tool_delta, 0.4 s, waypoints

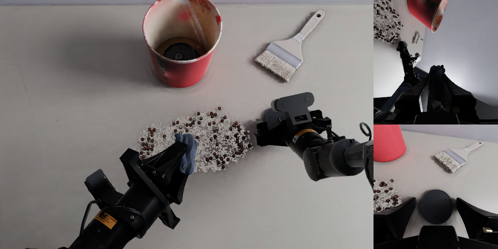R 206 838 375, -16 71 69, 97 -1 23, 94. L -13 578 198, 58 13 80, -31 -87 37, 25. Camera 850, -1 92 40, 100 1 0

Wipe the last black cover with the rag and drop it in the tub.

R500500500500500500460 L500500500500500500475
